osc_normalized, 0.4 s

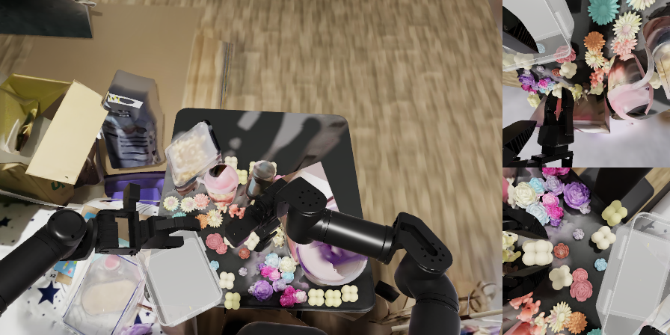R 420 53 68, -13 19 -97, 71 70 4, 44. L 402 198 144, 21 -79 -57, 15 -55 82, 94. Camera 59 42 1137, 49 2 -87, 5 -100 1

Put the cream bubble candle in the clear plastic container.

[-0.019, 0.292, 0.088, 0.252, 0.179, -0.330, 0.41, 0.000, 0.000, 0.000, 0.000, 0.000, 0.000, -1.00]
